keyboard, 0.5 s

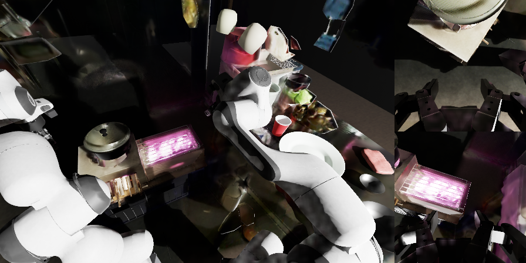R 85 493 635, -30 78 55, 74 -17 65, 56. L -623 604 509, 0 100 0, 84 0 -55, 64. Camera 1114, 2 71 71, 100 -3 0

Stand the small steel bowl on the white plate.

R> d175 f25 s9 k1 e11 l10 x1 L> x1
